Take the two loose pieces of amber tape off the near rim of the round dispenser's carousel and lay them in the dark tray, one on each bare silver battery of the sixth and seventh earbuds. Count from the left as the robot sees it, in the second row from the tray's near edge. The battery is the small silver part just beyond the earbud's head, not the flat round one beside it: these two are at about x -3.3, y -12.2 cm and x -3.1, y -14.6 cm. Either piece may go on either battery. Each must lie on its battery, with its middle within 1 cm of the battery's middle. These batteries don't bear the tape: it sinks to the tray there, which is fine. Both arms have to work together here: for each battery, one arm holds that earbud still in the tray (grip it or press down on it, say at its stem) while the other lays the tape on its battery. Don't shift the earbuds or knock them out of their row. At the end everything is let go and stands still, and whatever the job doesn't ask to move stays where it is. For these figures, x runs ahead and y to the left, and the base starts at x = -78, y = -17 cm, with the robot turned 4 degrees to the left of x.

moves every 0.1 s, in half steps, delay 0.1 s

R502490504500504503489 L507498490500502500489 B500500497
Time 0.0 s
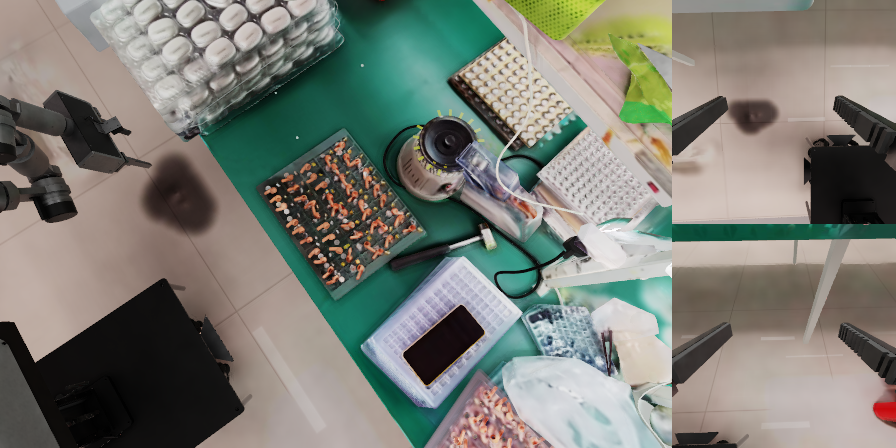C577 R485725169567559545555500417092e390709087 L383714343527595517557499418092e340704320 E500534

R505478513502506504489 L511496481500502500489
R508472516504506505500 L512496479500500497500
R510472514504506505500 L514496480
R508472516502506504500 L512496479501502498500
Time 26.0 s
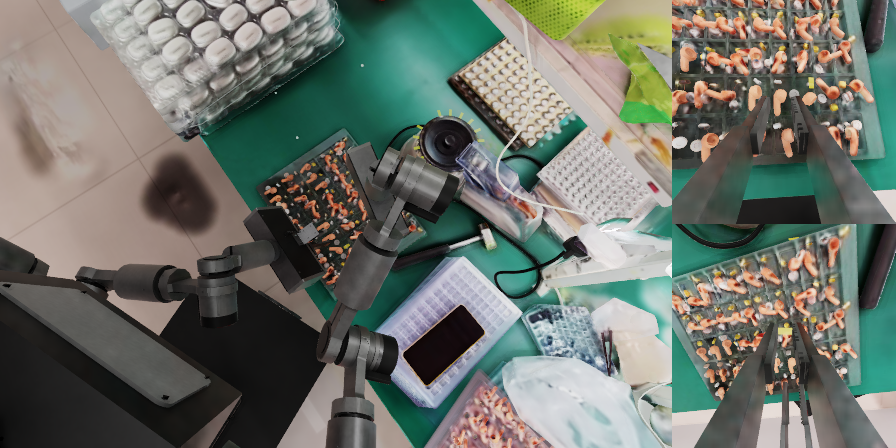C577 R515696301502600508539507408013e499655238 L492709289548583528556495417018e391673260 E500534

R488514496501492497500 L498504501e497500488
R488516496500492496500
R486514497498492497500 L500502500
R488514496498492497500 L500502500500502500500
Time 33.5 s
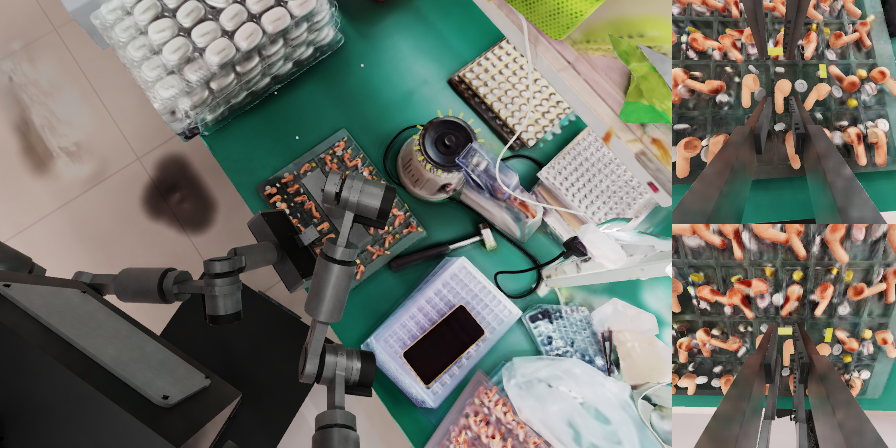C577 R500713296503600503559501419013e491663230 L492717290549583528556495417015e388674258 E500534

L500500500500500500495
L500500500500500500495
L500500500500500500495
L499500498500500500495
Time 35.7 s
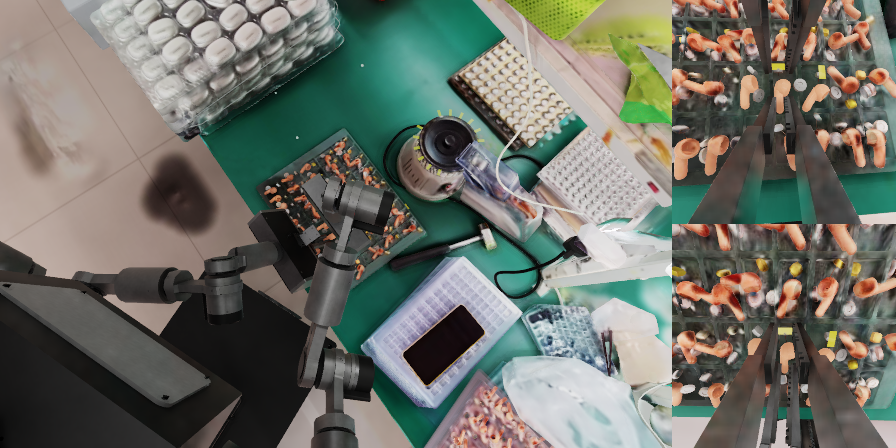C577 R500717295504600503559500419013e491664228 L493717290549583528556495417008e389674258 E500534

R500500500500500500506
hold
hold
hold
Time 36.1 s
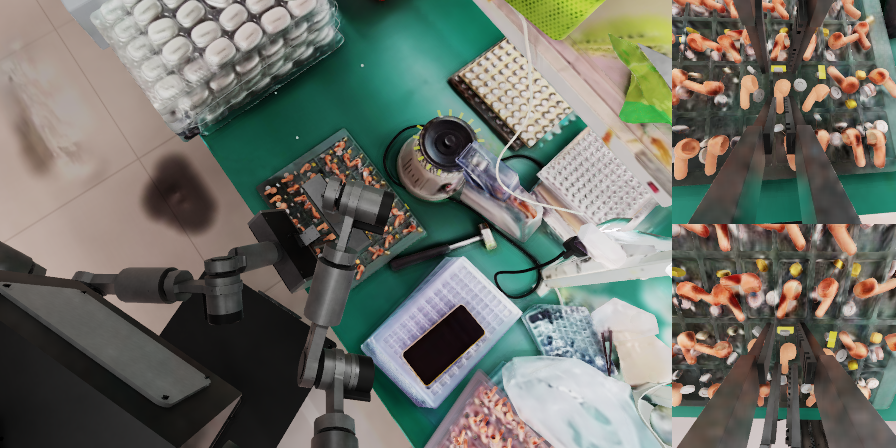C577 R500717295504600503559500419018e491664228 L493717290549583528556495417008e389674258 E500534

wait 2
R500494500
R500488500
R501478502
R504472502
R503484501
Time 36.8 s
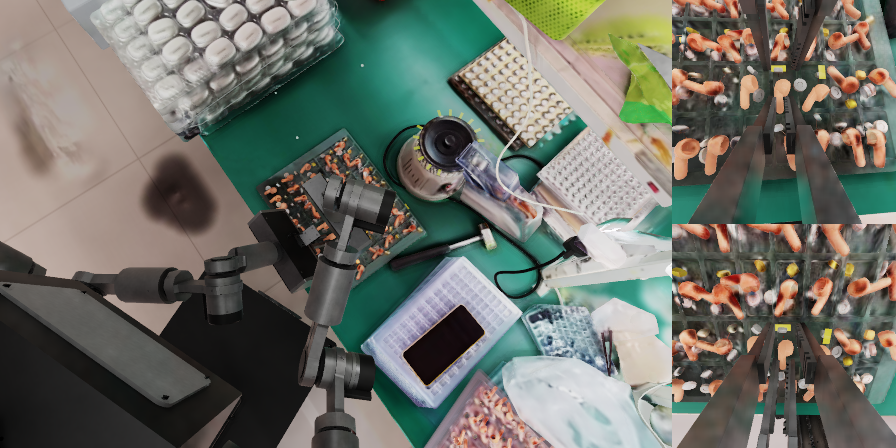C577 R500715295504600503559500419018e491664229 L493717290549583528556495417008e389674258 E500534

R500496500
hold
hold
hold
L500500500500500500514
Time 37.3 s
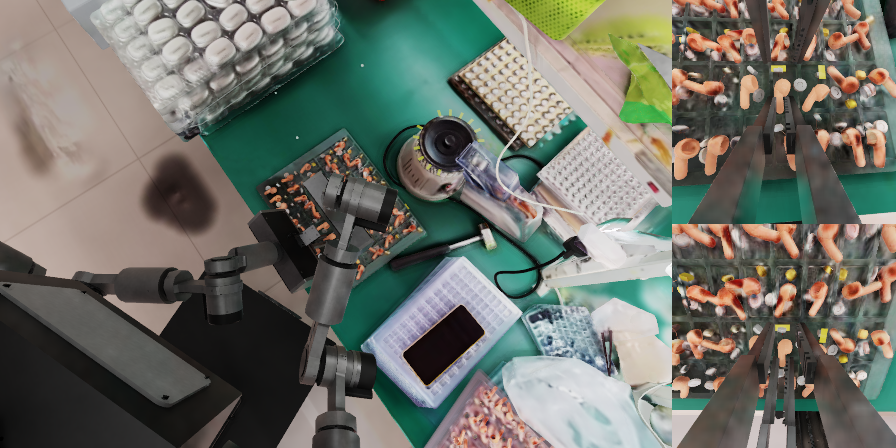C577 R501714295504600503559500419018e492663229 L493717290549583528556495417008e389674258 E500534

L500500500500500500506
hold
hold
hold
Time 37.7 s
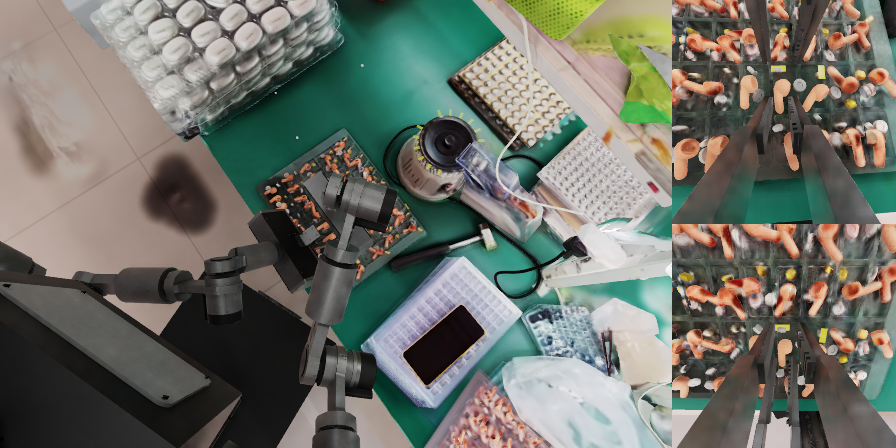C577 R501714295504600503559500419018e492663229 L493717290549583528556495417013e389674258 E500534

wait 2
R509492504 L500496500
R519484507501500497500 L500494500
R521482508 L499494498
R521484508 L499492498
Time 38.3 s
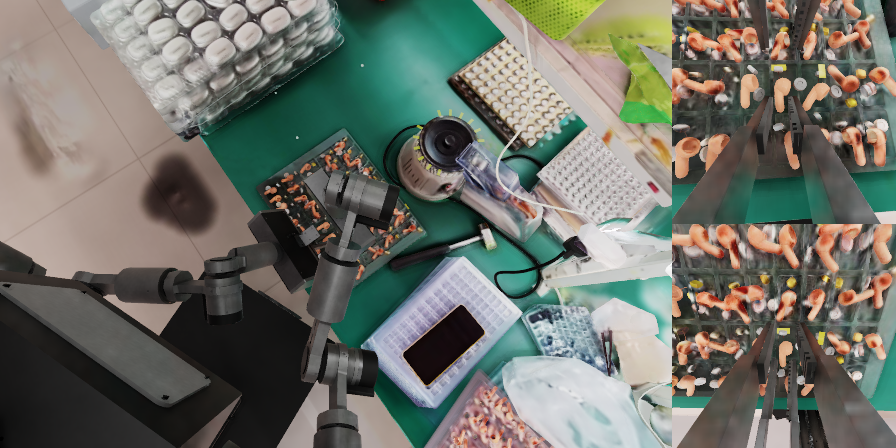C577 R502712296505600503559500419018e492663230 L492717290549583528556495417013e389674258 E500534

R521484508502502499500 L500492500
R521482508 L500492500
R521482508502500499500 L500492500
R523488507503500498500 L498492504
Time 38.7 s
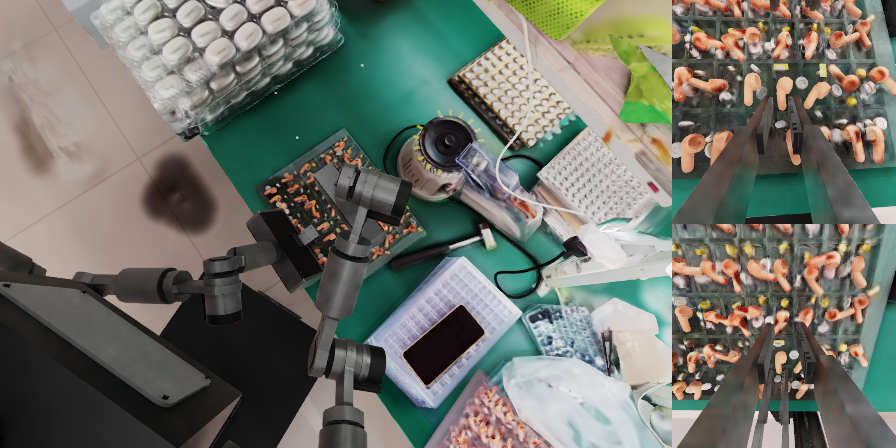C577 R507708298506600504558500419018e495661233 L492716290548583528556495417013e389674258 E500534

R526496507 L496490505
R527496509502502499500 L494488506
R525496510 L494488506
R525496510 L496490505
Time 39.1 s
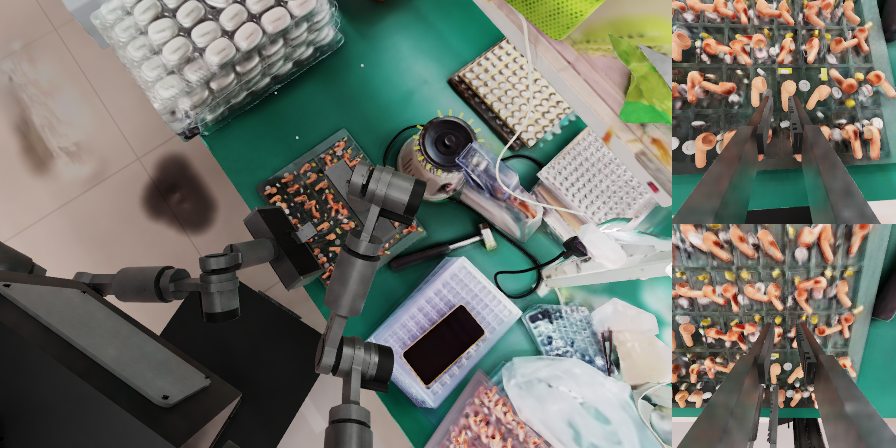C577 R512707299507600505558500418018e498660234 L491714291548583528556495417013e389674258 E500534

R527496509501502497500 L496490505
R527496509 L494488506
R518496506 L496492505
R518500506502500499500 L497494507
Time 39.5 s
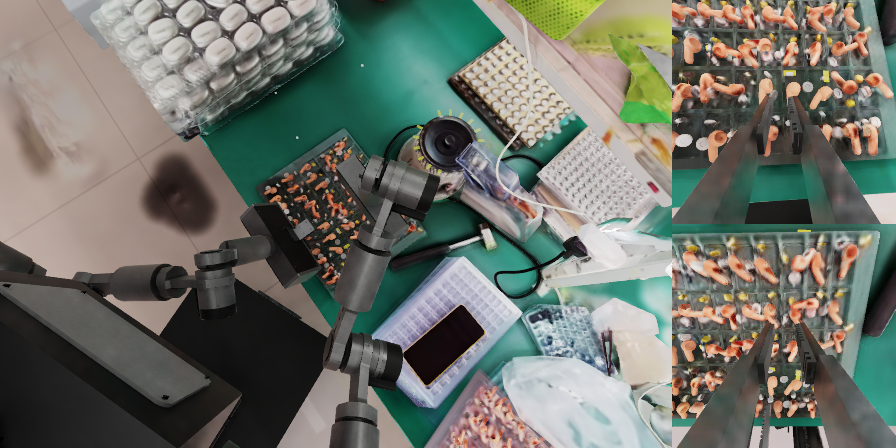C577 R518706301508600506557500418018e502659235 L490712292548583527556495418013e389674258 E500534

R524504509 L496492509
R525504510502502499500 L497492511
R525502510 L497492511
R527502509502500499500 L495492510
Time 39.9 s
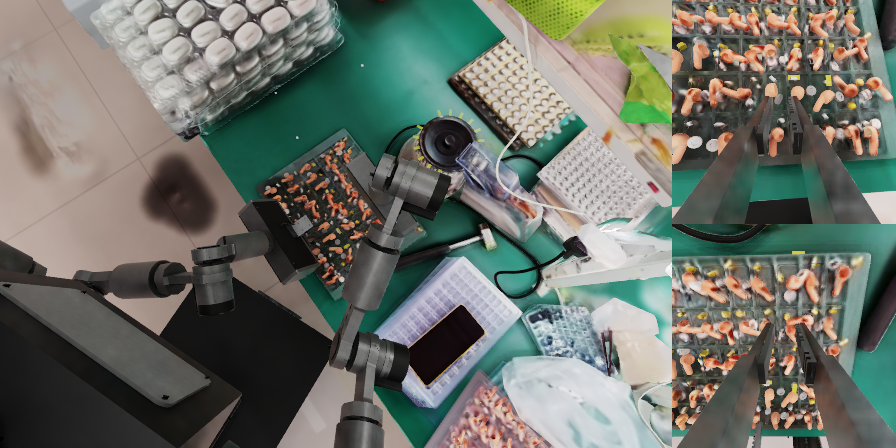C577 R522707303509599507557500418018e504658236 L489710293548583527556495417013e389674259 E500534

R527502509 L495492510
R525504510502502499500 L497494511
R518502506 L498496508
R515504505 L499498503
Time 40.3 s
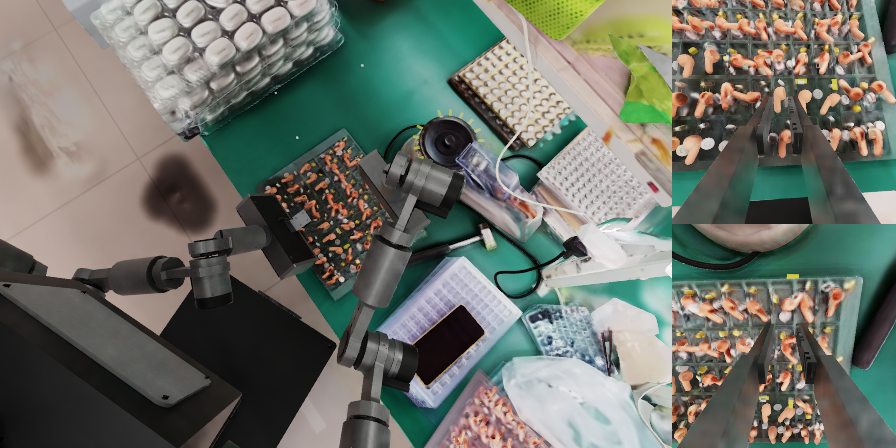C577 R527708305510599508556501417018e507657236 L488709295548583527556495417013e389674260 E500534

R517508508502500499500
R519508507 Le497502511
R515508505 Le497502511
R513506506502502499500
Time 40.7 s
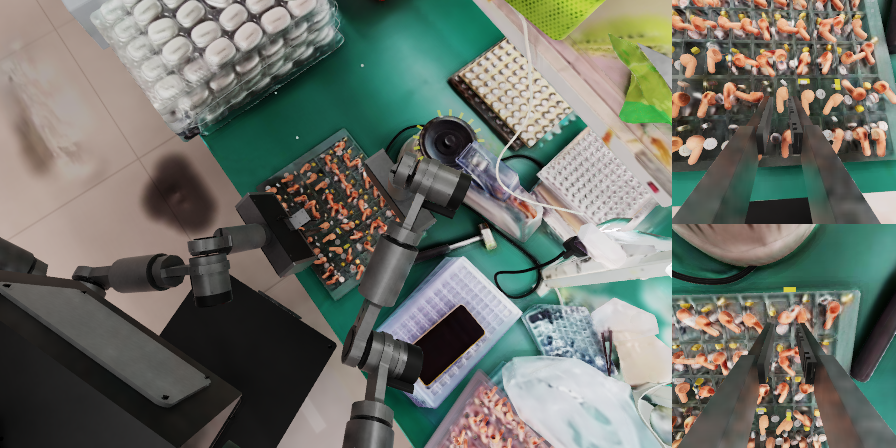C577 R531710306510599508556501417018e509657236 L488709296548583527556495417013e389674261 E500534

R513504506
R512504504
R510504505
R509504504
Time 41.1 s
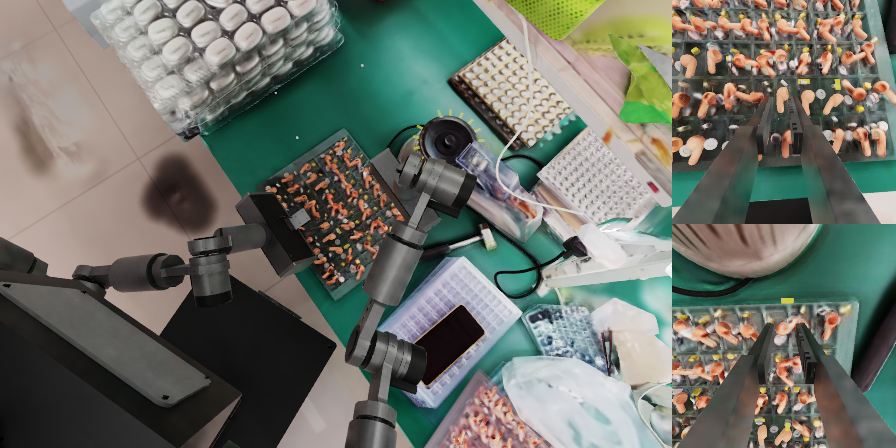C577 R534711307511599509556501417018e510657236 L488709296548583527556495417013e389674261 E500534

R509504504
R507504503501500497500e494498501
R507502503e491500501
R506502501
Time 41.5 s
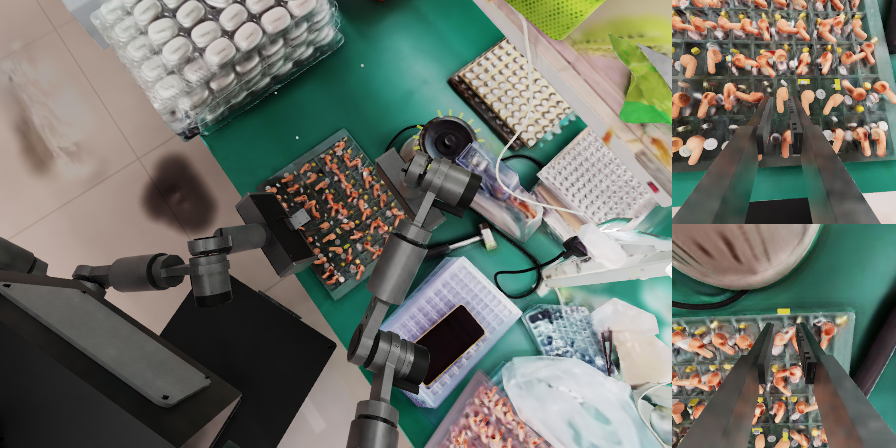C577 R537711308512599509555501417018e511656237 L488709296548583527556495417013e389674261 E500534

R506502501
R505502504
R504502502
R503502501
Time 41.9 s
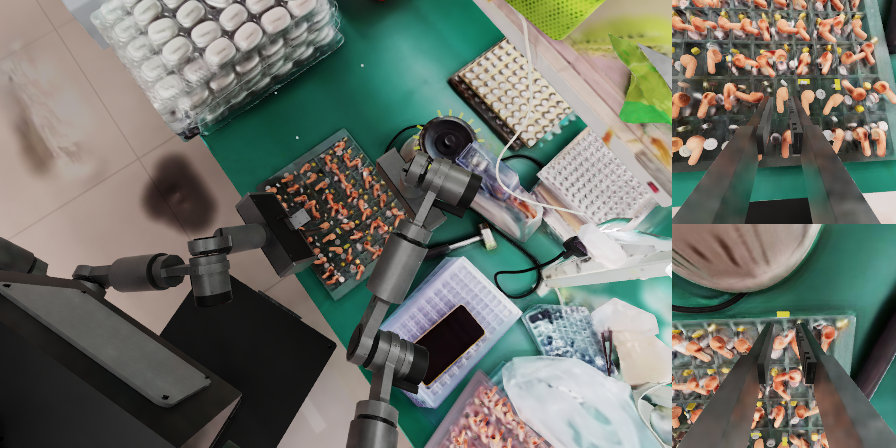C577 R537712308512599509555501417018e511656237 L488709296548583527556495417013e389674261 E500534

R504500502
R504502502
R503502501
R503502501
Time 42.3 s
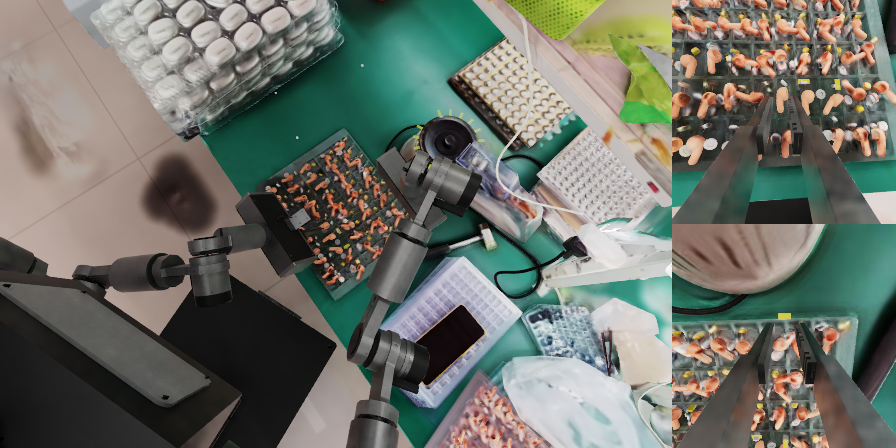C577 R537713309512599509555501417018e511656237 L488709296548583527556495417013e389674261 E500534

R504502502
R504502502
R503502501
R503502501
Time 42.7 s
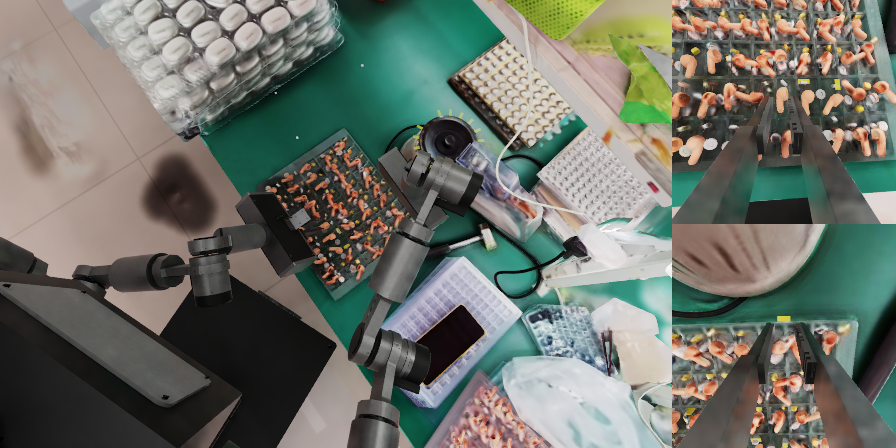C577 R538713309512599509555501417018e512656237 L488709296548583527556495417013e389674261 E500534

R504504502
hold
hold
hold
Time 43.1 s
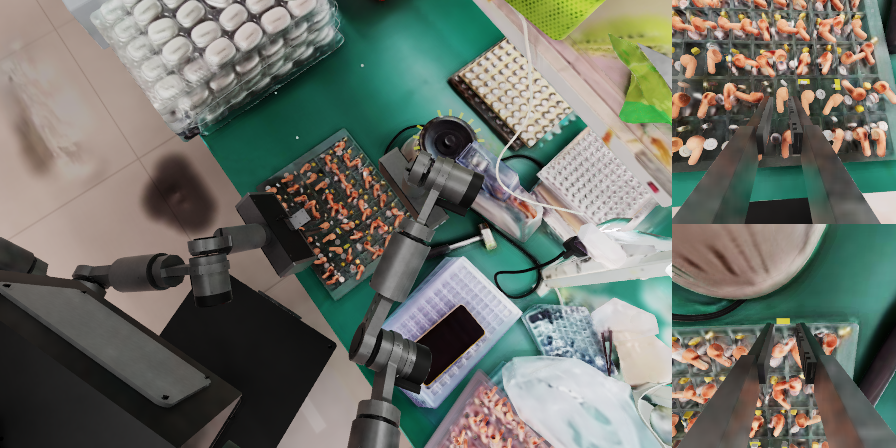C577 R539714309512599509555501417018e512655237 L488709296548583527556495417013e389674261 E500534

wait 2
R501500502500500500507
R503502505500500500507
R503502505
R503502505502498499500
R503502505
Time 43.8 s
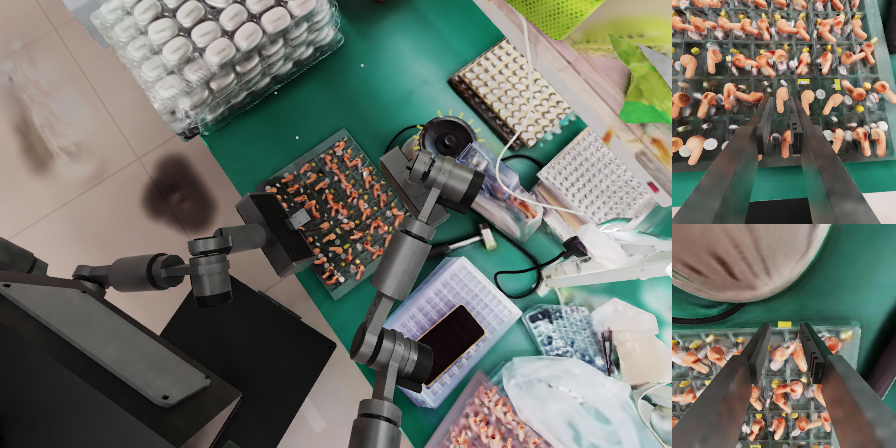C577 R539714310512599510556501417025e512655237 L488709296548583527556495417013e389674261 E500534

R504504502
R504504502
R502504503
hold
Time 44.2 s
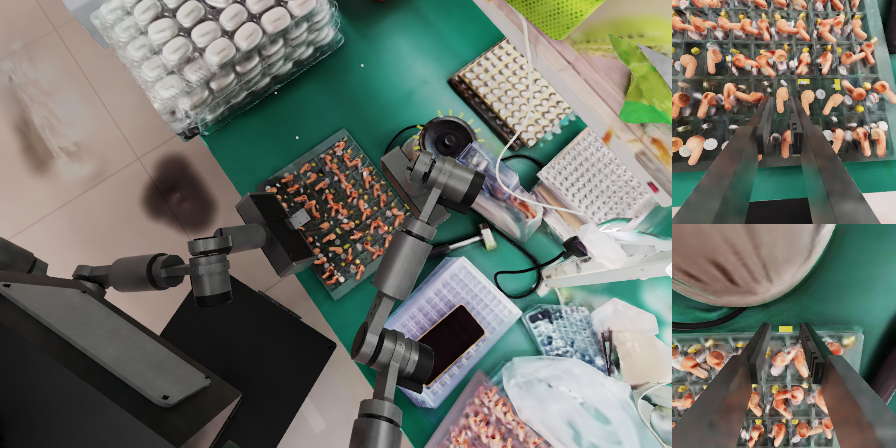C577 R540715311513599510556501417025e513655237 L488709296548583527556495417013e389674261 E500534

R500502500
R500504500
hold
hold
